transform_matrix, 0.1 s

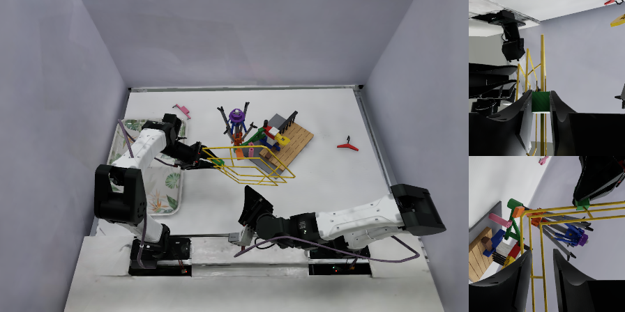R 137 5 186, 69 61 -38, 5 48 87, 25. L 238 110 195, -11 -80 -58, 96 -25 16, 18. Camera -173 54 959, 50 0 -87, -1 -100 0
right matrix: -0.721 0.053 0.691 0.137 0.624 0.483 0.614 0.005 -0.302 0.874 -0.381 0.186; gripper: 0.025
left matrix: 0.271 0.956 -0.113 0.238 0.541 -0.248 -0.803 0.110 -0.796 0.156 -0.585 0.195; gripper: 0.018

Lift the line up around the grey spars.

right matrix: -0.702 0.057 0.710 0.138 0.634 0.505 0.586 0.001 -0.325 0.861 -0.390 0.180; gripper: 0.026
left matrix: 0.304 0.953 -0.007 0.243 0.512 -0.169 -0.842 0.117 -0.803 0.252 -0.539 0.228; gripper: 0.000
